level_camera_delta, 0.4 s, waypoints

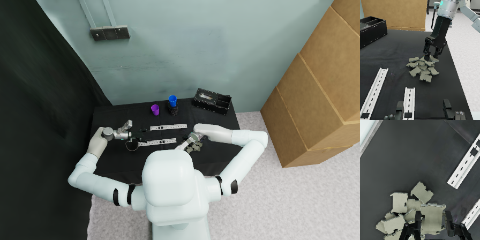R 10 1228 562, -31 93 20, -62 -36 69, 36. L -240 1147 577, 93 34 11, 15 -8 -99, 60. Camera 1336, -2 85 52, 100 2 0

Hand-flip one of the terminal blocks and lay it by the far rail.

R490425502510475551487 L556480480496494456499
